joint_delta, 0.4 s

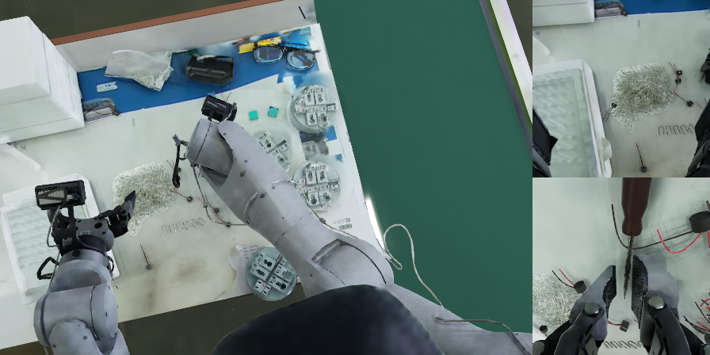R joints -39 -115 86 -35 -68 52 49, 516 53 11, 21 17 -96, -56 -78 -26, 12. L joints 89 -85 -93 -127 79 -7 -64, 456 244 211, 80 -11 -59, -15 -99 -1, 121. Camera 203 10 1148, 21 -7 -98, -30 -95 0

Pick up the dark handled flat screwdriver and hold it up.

R486503494481496499506488
